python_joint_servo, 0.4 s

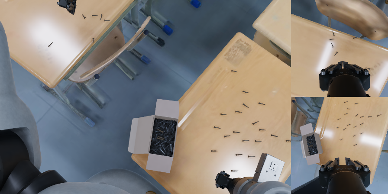R joints -30 38 -32 134 140 -37 84, 278 -98 144, 12 21 -97, 29 -94 -17, 20. L joints 134 39 -28 -69 -58 2 40, 407 604 59, -3 7 -100, -92 -38 0, 6. Camera 107 20 1029, 23 20 -95, 65 -76 0
right.servo_j([-0.520, 0.663, -0.559, 2.337, 2.452, -0.640, 1.463])
right.gripper.move(0.020)
left.servo_j([2.345, 0.673, -0.491, -1.200, -1.007, 0.037, 0.691])
left.gripper.move(0.006)

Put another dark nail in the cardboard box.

left.servo_j([2.056, 0.669, -0.437, -1.574, -0.998, 0.231, 0.619])
left.gripper.move(0.000)
